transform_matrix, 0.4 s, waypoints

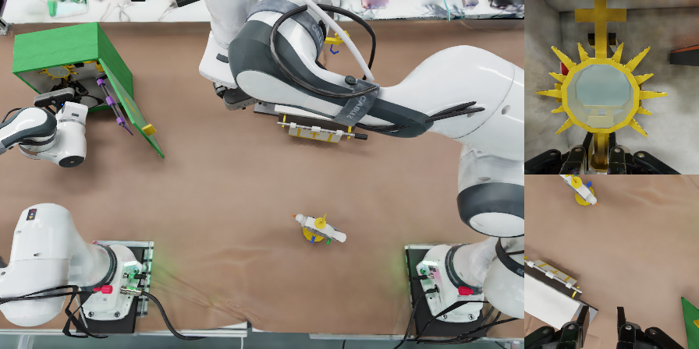R 331 67 459, 1 -1 -100, -33 94 -2, 30. L 648 747 111, 96 29 -8, 29 -96 -1, 16. Camera -38 26 1051, 32 2 -95, 0 -100 -2
right matrix: -0.943 -0.332 0.010 0.331 -0.332 0.943 -0.013 0.067 -0.005 -0.016 -1.000 0.459; gripper: 0.030
left matrix: 0.078 0.286 0.955 0.648 0.012 -0.958 0.285 0.747 0.997 -0.011 -0.079 0.111; gripper: 0.016

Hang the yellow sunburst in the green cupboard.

right matrix: -0.943 -0.332 0.008 0.332 -0.332 0.943 -0.014 0.067 -0.003 -0.016 -1.000 0.459
left matrix: 0.080 0.285 0.955 0.655 0.017 -0.958 0.285 0.747 0.997 -0.007 -0.081 0.106; gripper: 0.000
